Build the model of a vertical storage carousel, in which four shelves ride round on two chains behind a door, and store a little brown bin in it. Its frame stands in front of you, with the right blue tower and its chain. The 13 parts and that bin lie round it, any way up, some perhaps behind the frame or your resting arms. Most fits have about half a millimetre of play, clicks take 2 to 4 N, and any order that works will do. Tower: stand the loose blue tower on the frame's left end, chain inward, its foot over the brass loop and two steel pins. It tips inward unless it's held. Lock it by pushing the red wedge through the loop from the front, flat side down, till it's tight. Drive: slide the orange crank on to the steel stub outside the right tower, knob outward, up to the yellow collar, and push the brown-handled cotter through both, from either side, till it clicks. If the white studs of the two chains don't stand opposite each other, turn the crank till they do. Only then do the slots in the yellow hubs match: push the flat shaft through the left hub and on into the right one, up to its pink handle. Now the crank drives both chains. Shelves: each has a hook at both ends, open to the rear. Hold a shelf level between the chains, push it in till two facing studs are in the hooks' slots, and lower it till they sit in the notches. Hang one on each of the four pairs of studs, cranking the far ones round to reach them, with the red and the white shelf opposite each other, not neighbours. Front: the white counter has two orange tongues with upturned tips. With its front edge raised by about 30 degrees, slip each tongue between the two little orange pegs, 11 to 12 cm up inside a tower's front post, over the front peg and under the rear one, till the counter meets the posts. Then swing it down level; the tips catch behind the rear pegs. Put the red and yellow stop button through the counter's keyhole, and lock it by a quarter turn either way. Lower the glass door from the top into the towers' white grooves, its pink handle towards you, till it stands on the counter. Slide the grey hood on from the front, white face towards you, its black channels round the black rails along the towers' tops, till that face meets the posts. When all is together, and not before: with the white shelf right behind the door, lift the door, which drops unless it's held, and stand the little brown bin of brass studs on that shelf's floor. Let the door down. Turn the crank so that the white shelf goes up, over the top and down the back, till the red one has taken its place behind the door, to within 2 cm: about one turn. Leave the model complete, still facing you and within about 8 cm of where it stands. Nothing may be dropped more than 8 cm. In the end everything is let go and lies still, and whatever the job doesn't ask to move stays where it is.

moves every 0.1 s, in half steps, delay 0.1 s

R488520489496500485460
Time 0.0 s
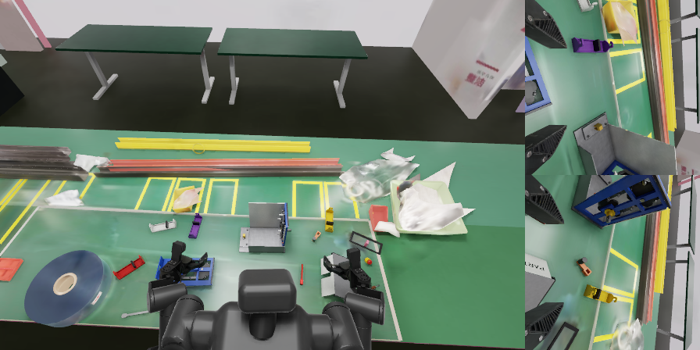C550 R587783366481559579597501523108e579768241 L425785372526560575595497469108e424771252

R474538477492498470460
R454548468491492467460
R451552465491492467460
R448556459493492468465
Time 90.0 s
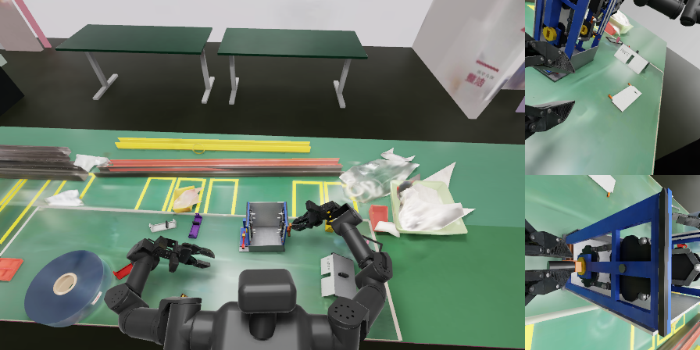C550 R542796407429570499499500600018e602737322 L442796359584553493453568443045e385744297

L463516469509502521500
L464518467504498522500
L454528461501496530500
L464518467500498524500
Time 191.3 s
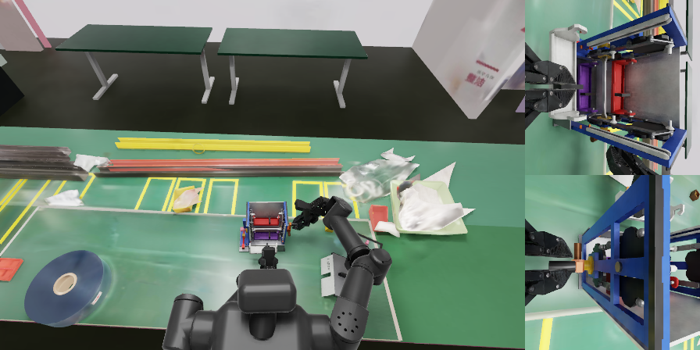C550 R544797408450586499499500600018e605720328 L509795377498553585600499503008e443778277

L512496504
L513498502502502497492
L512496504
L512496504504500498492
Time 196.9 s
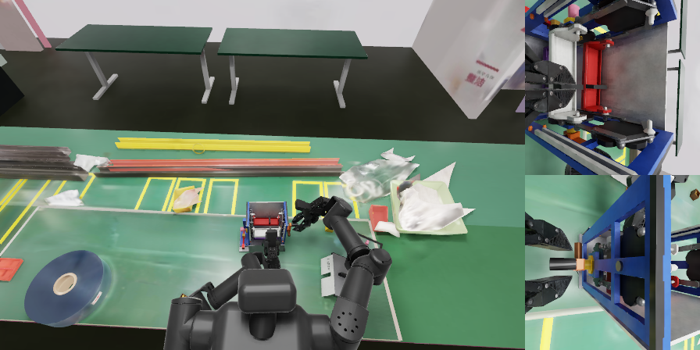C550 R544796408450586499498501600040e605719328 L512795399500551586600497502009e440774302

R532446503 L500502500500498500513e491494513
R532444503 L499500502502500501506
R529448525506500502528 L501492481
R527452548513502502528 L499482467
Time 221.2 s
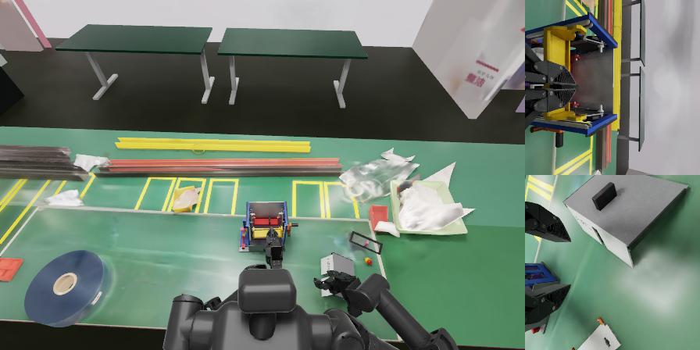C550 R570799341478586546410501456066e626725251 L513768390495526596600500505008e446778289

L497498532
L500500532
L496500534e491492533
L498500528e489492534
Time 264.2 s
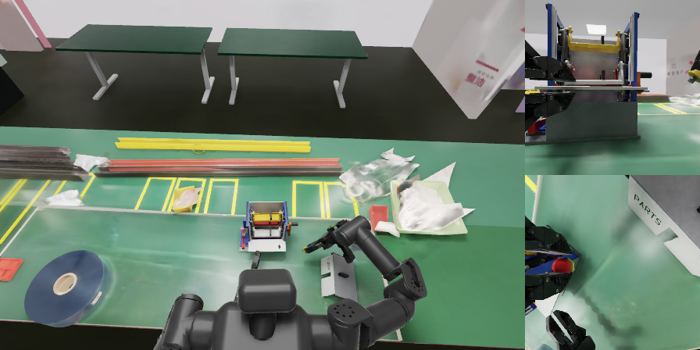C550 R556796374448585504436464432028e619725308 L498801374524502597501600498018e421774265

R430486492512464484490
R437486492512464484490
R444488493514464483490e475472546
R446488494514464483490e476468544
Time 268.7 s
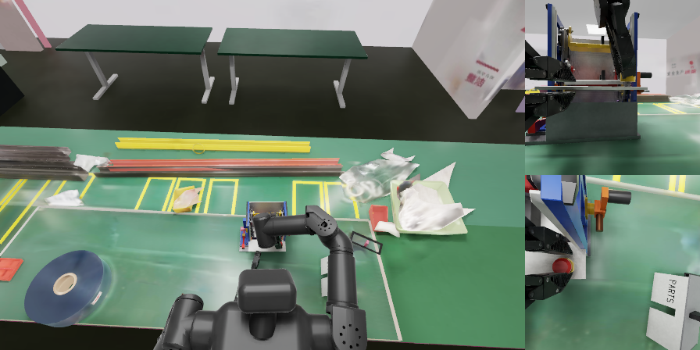C550 R524797380525597500501500400028e560698347 L498801374524502597501600498018e421774265

R500510500
R498508499
R500510497
R501514496
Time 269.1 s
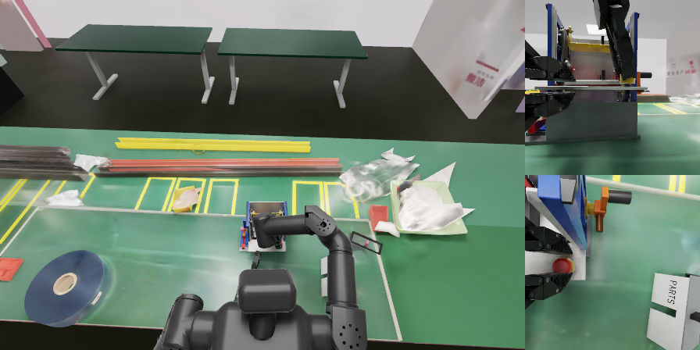C550 R524799380525597500501500400028e559698347 L498801374524502597501600498018e421774265

R501512496
R501510496
R502512494497500498490
R502510494
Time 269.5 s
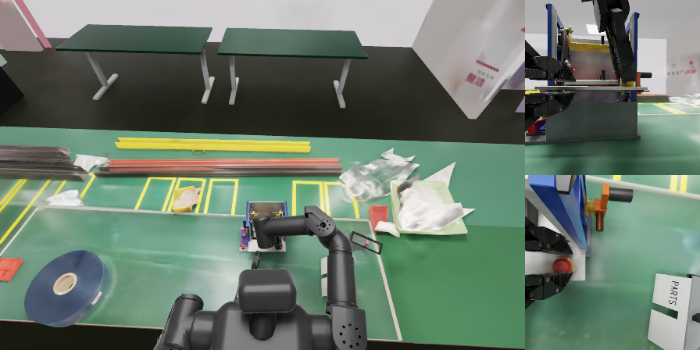C550 R524800380526597500501500400028e559699348 L498801374524502597501600498018e421774265

R500500500500500500490
hold
hold
hold
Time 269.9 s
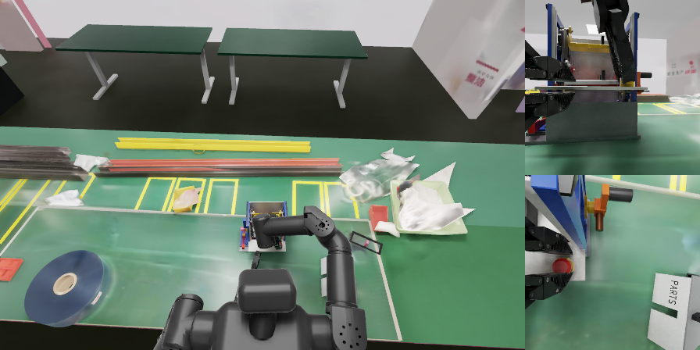C550 R524800380526597500501500400028e559699348 L498801374524502597501600498018e421774265

hold
R500502500500484500490
R500502500500468500490
R501502498500462500490
R501502498500462500490
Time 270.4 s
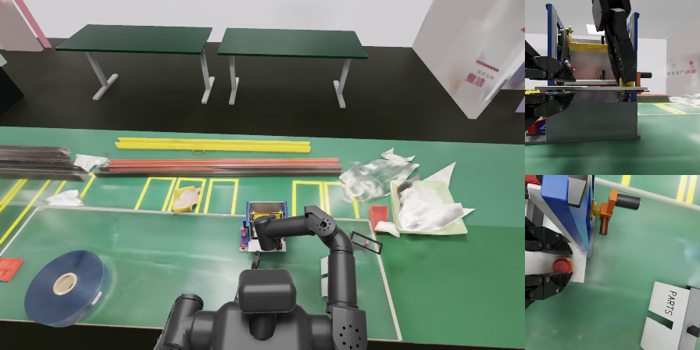C550 R524800381525597505518500402028e561695347 L498801374524502597501600498018e421774265

R501502498500462500490
R501502498501462498490
R501502498501462498490
R501502498500460500490
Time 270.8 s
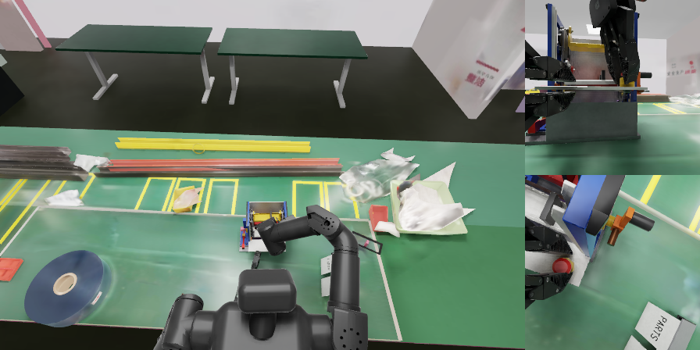C550 R524800381523597511540501408028e564691346 L498801374524502597501600498018e421774265

R501502498500460500490e528488495
R501502498500462500490e528492495
R501502498500464500490
R501502498500462500490
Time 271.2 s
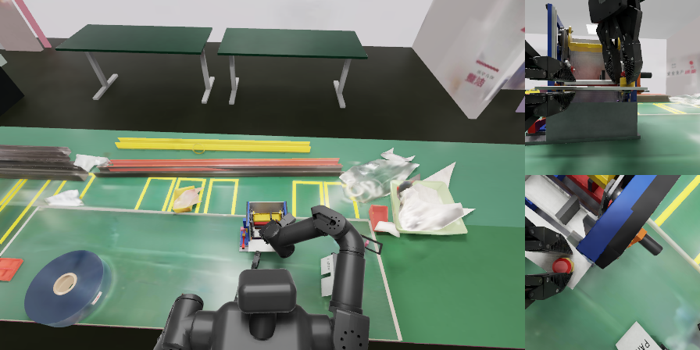C550 R524800381519597518566501425028e569687345 L498801374524502597501600498018e421774265

R501502498500462500490
R501502498500462500490
R501502498500462500490
R501502498500462500490
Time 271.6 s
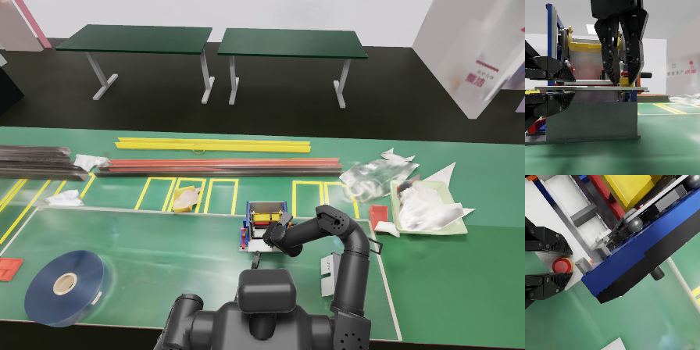C550 R524800381513597522584501446028e571681343 L498801374524502597501600498018e421774265

R503502500500462500490e488458489
R503502500502464501490e479452488
R502500501503462500490
R503500500501462498490
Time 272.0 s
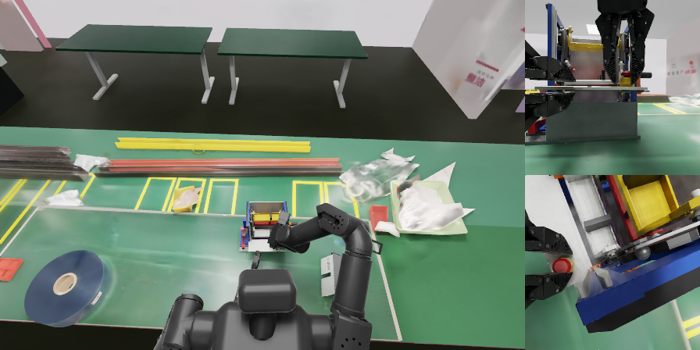C550 R524800381506596526596502471028e571674341 L498801374524502597501600498018e421774265

R501502498501462498490
R500502500500462500490e466462489
R502502501500472500490e452458488
R503500500501478498490
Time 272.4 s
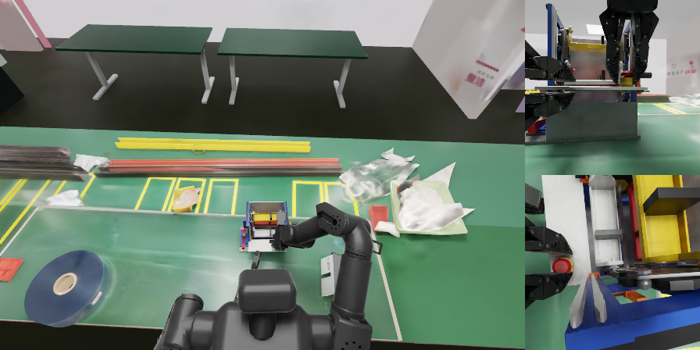C550 R524800381499596527600502495028e568669339 L498801374524502597501600498018e421774265

R501500498501488498490
R503502500
hold
hold
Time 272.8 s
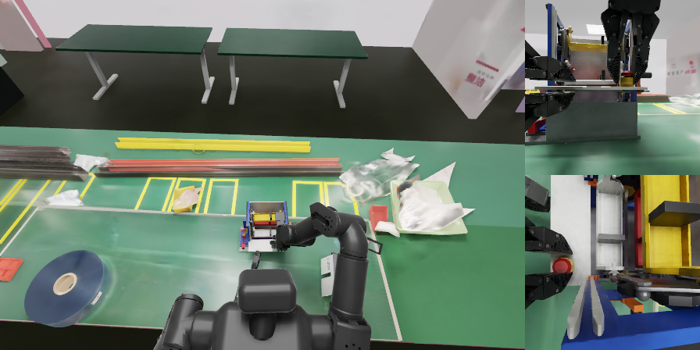C550 R524800381498596527600502500028e564666338 L498801374524502597501600498018e421774265

hold
R500502500500500500514
R500502500500500500512
R501502498498498499510
hold
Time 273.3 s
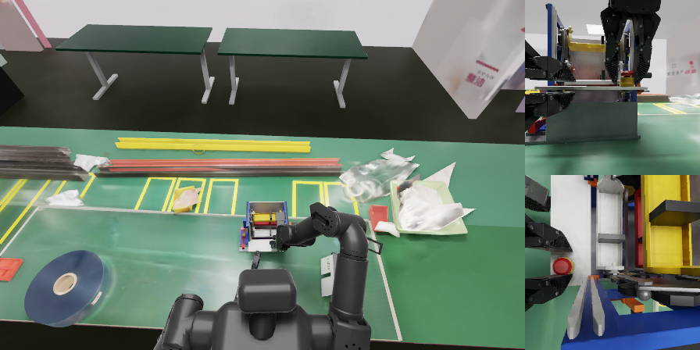C550 R524800380498596526600502501038e564666338 L498801374524502597501600498018e421774265

hold
hold
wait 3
R500476493
R500452486
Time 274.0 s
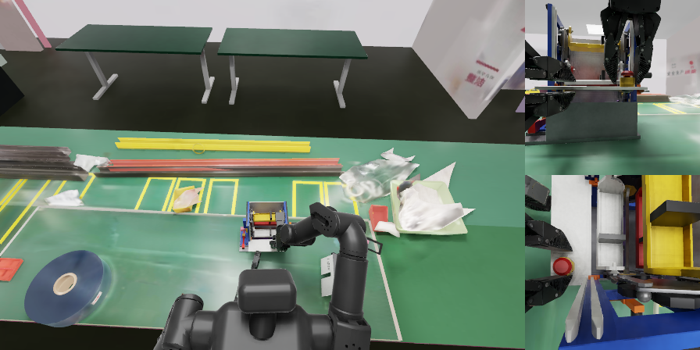C550 R524799380499597526600501501038e564664337 L498801374524502597501600498018e421774265

R500436486
R499434487
R501462488495514511500e520470475
R502490490489526519500e532494489
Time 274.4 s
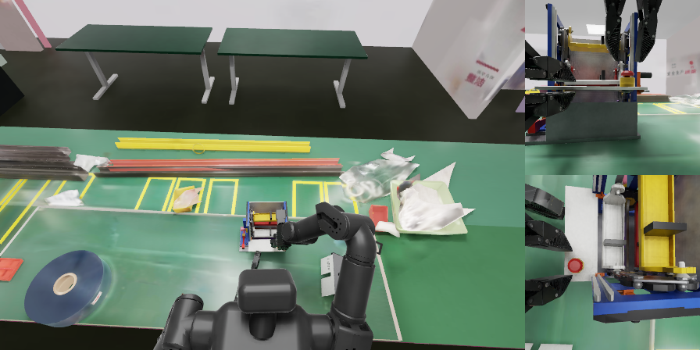C550 R524789377497597525600503499038e568659333 L498801374524502597501600498018e421774265

R510502490485528521500
R506502492484528523500
R506502492484530523500
R503502492486530524500
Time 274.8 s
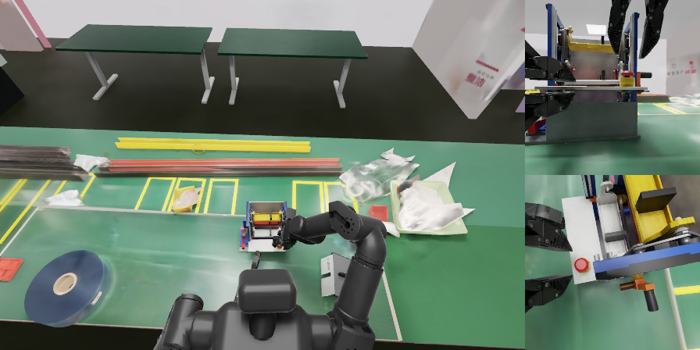C550 R525789375485598516595518476038e577660331 L498801374524502597501600498018e421774265

R500500493484528526500
R499500494484528526500e539516493
R501502496483528525500e536518494
R504504491482528522500
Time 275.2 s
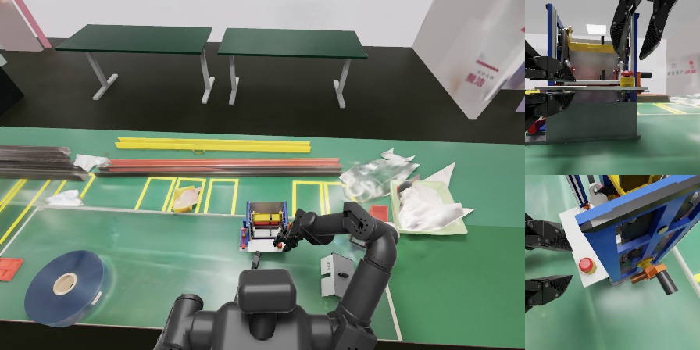C550 R524789373470595509584531456038e586664330 L498801374524502597501600498018e421774265

R505504493481528523500
R501502491481528523500
R503502500483530525500
R501500498483528525500
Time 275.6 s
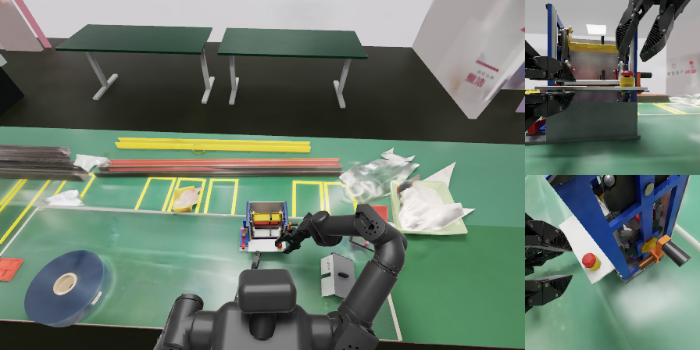C550 R524789372456590505568537436038e595670329 L498801374524502597501600498018e421774265

R506500499483528525500
R504500498483526525500
R502502497481526523500
R500502493480526525500
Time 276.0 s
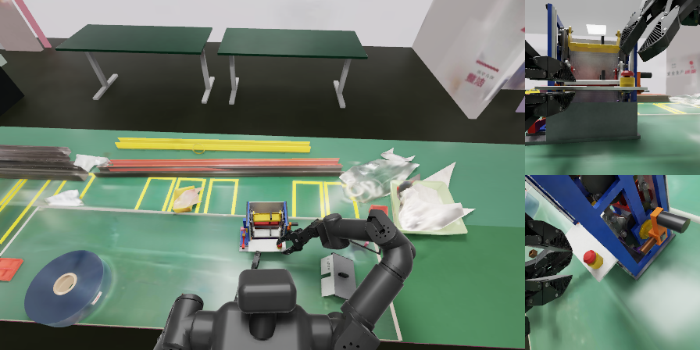C550 R524789372443582504550538422038e602676326 L498801374524502597501600498018e421774265

R502502494482526526500
R506502499482528526500
R509500504483528525500
R513498506483528525500
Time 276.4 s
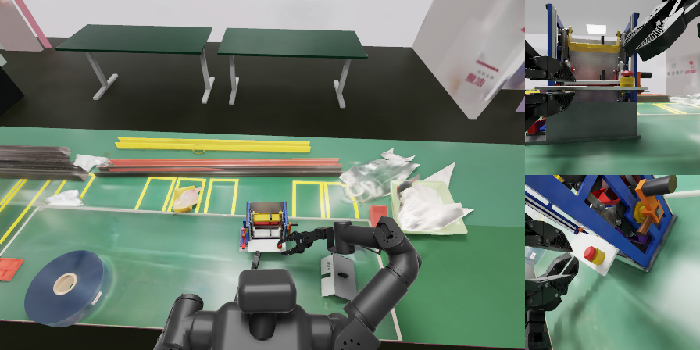C550 R524788371428570506525533409038e610684323 L498801374524502597501600498018e421774265

R507500500480526525500
R503502495480524525500
R505504496480524525500
R507500500482524526500
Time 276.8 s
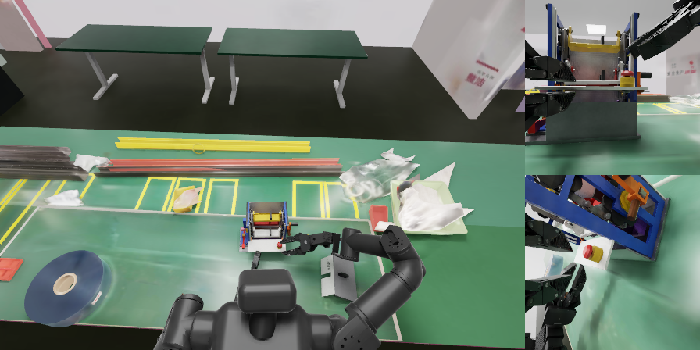C550 R525788372420559511505524403038e614690319 L498801374524502597501600498018e421774265

R514502505482526526500
R521502508483528525500
R515502506483526525500
R508498503483524527500
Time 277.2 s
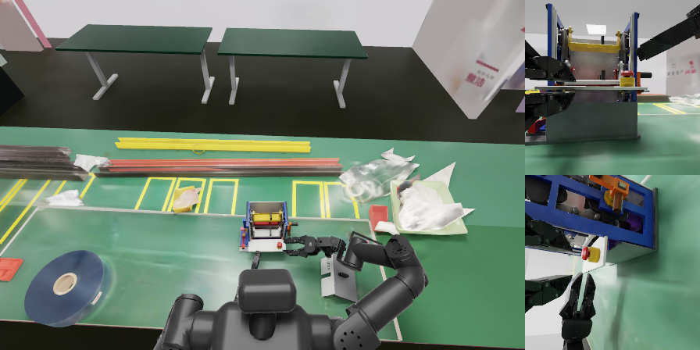C550 R528787373412543521481509402038e619699315 L498801374524502597501600498018e421774265

R509500504483524527500e515544479
R517504507483526527500
R522504511484528526500
R528506510484526526500
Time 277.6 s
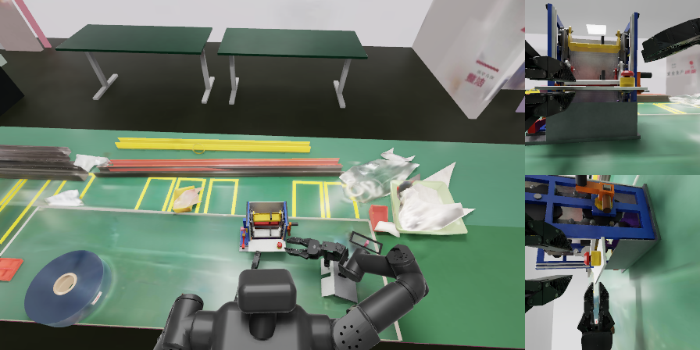C550 R530787375410529534463493407038e621707311 L498801374524502597501600498018e421774265

R524502512486526527500
R518502510486526527500
R517504507487524525500
R519504504489520519500
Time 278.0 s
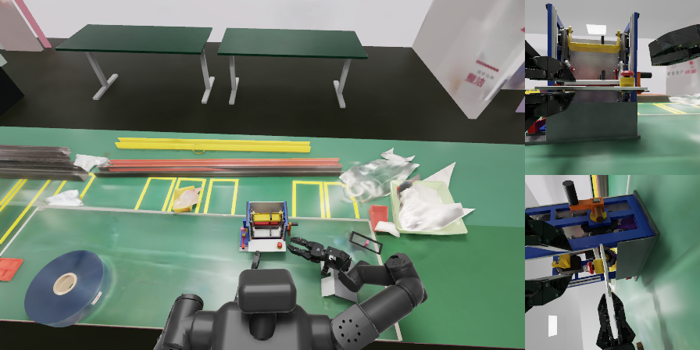C550 R534786378413517546451479416038e622712309 L498801374524502597501600498018e421774265

R518506503492516514500
R510502502496510509500
R508502503496508509500
R510498507495510511500
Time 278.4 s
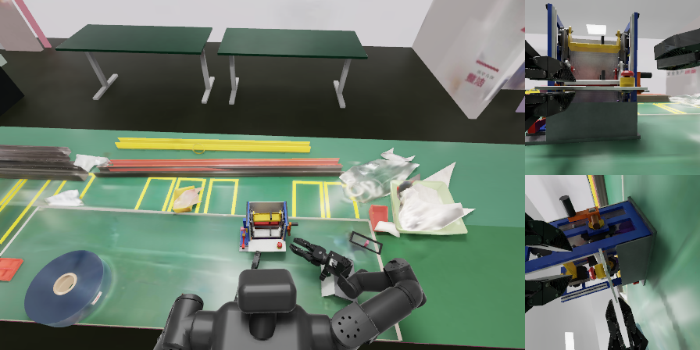C550 R537787379417511555445469423038e622716307 L498801374524502597501600498018e421774265

R511500505494512513500
R509498504495512514500
R508500503496510509500
R501500498497504505500
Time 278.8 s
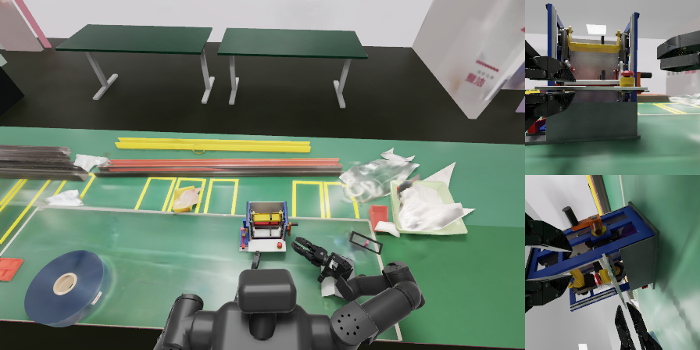C550 R540787381421507561441462429038e622719307 L498801374524502597501600498018e421774265

hold
hold
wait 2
R513498506496512512500
R525498513492524521500
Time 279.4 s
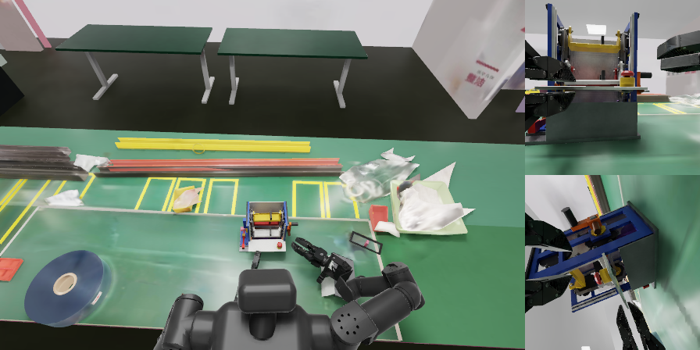C550 R541786382424504565440459431038e622720306 L498801374524502597501600498018e421774265

R529508508490528525500
R531510505490528525500
R530510506490526525500
R529504508490526528500
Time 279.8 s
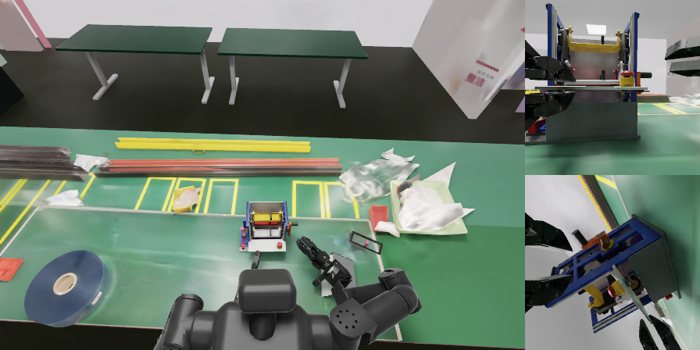C550 R549787384439497579436444448038e621726304 L498801374524502597501600498018e421774265

R530504506492528526500
R535510503491530523500
R535510503492530526500
R534504504493528527500
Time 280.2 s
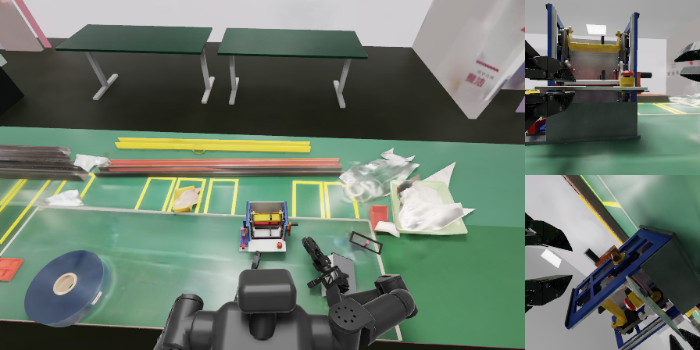C550 R557788387459492591438430466038e620732301 L498801374524502597501600498018e421774265

R535504503492528526500e497532469
R540508502492530526500e500530466
R549510500492530526500
R546506501492528526500
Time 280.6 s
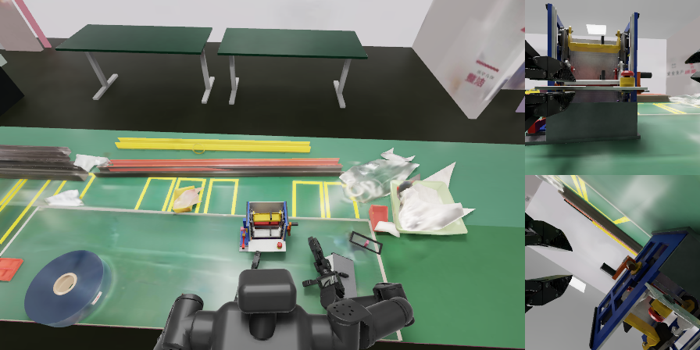C550 R566790387480492598446417482038e619738296 L498801374524502597501600498018e421774265

R544504499493528527500
R548504497493530527500
R548506497493530527500
R546504498493528527500
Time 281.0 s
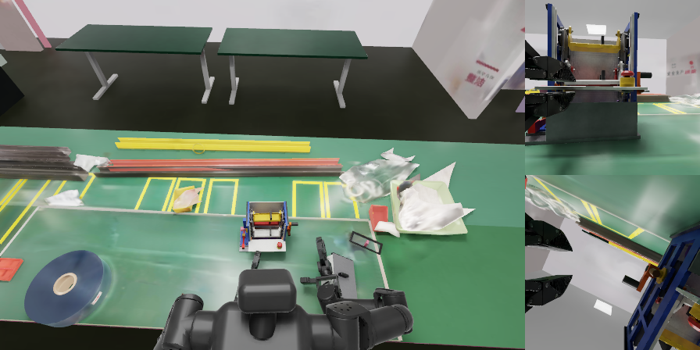C550 R577791387503496600461408497038e619742291 L498801374524502597501600498018e421774265

R549506496495528528500
R551504494495528528500e496522461
R551508494495528528500e494522459
R552510492495528528500
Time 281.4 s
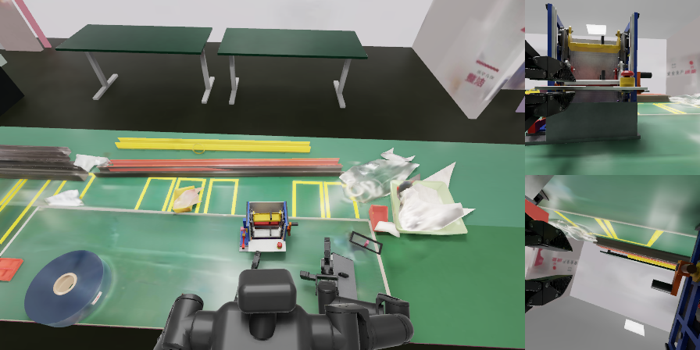C550 R587792387523503597480402507038e618745285 L498801374524502597501600498018e421774265

R555508492496528529500
R556506490496528529500
R556510490498526530500
R551512494500526532500
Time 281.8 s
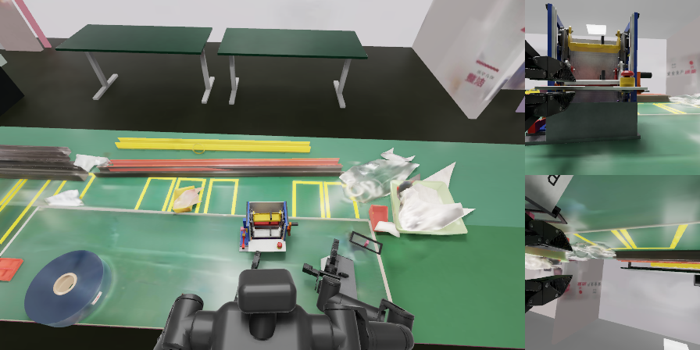C550 R598795385540513591503401512038e617747279 L498801374524502597501600498018e421774265

R555514492500526532500
R556510490501526533500
R555514492503524531500
R549520496504522532500
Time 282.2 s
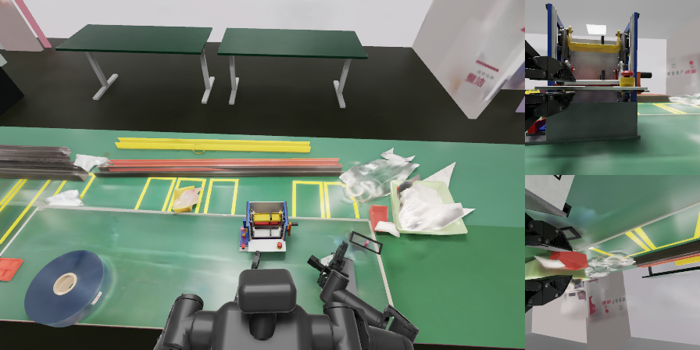C550 R609798383551523583528405509038e616750272 L498801374524502597501600498018e421774265

R552522492504522532500
R556520490506524533500e483518461
R551522494506522533500e479520463
R546528493507520535500
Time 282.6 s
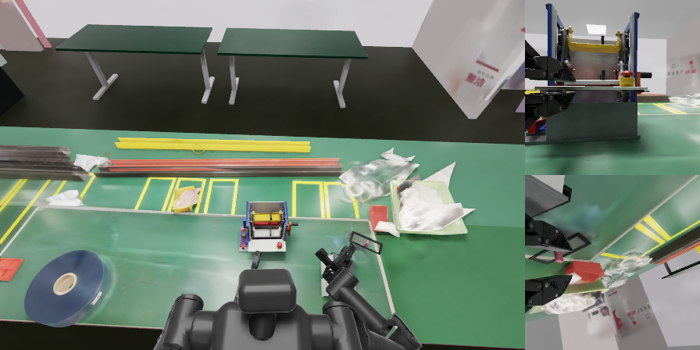C550 R619802383556533576551414500038e613752266 L498801374524502597501600498018e421774265

R545524495509520533500
R549522493510522531500
R544520497511520532500
R538524498512518535500
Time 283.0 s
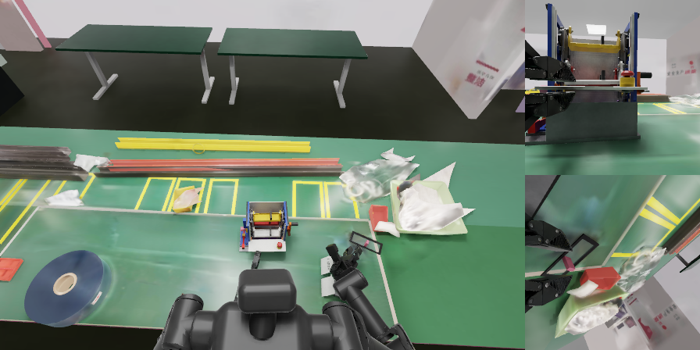C550 R626806382557541572568427488038e610755262 L498801374524502597501600498018e421774265

R537522499513516534500
R537522499513516534500
R538520498514518532500
R541516497517518531500
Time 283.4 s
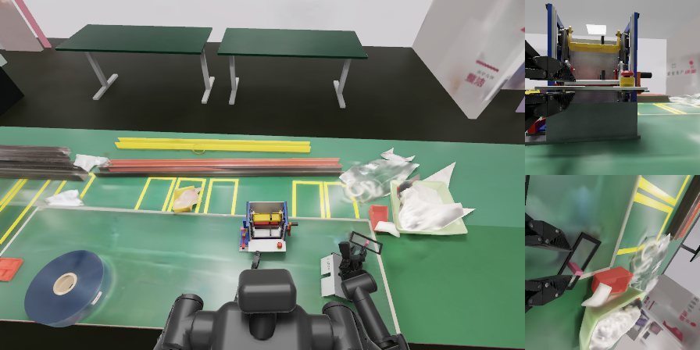C550 R632810383553548570581448474038e606758258 L498801374524502597501600498018e421774265

R527510497509510519500
R518514498508508520500
R510520507513508531500e473520496
R512514504508506520500
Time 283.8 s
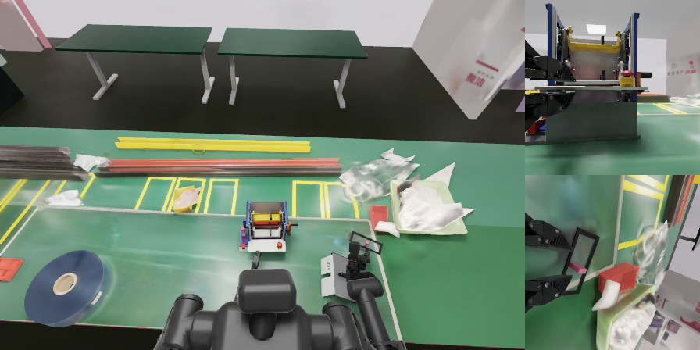C550 R637814383548552570588469463038e603760256 L498801374524502597501600498018e421774265

R514508505512506518500
R513506509516508523500
R514510500512508521500
R513504502510506514500
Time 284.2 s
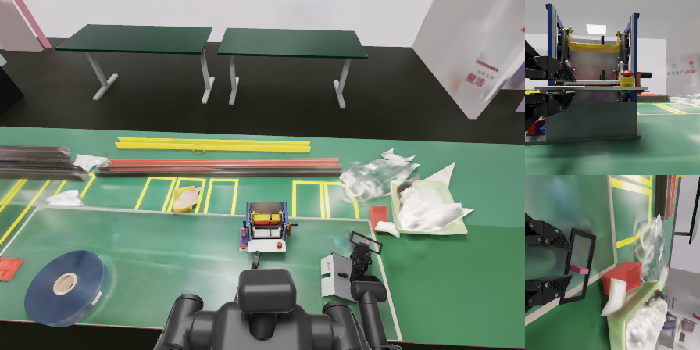C550 R639815384544553573589483458038e599763256 L498801374524502597501600498018e421774265

R514502500510506514500
R514504500510506514500
R516502502510506514500
R510502502509504511500
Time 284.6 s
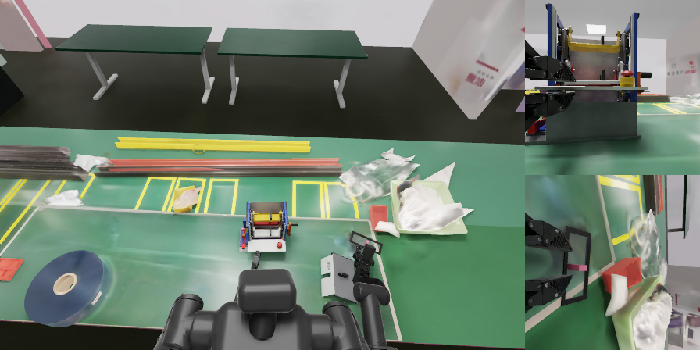C550 R641816384542552575589495454038e597764255 L498801374524502597501600498018e421774265

R506498502504502505500
hold
hold
hold
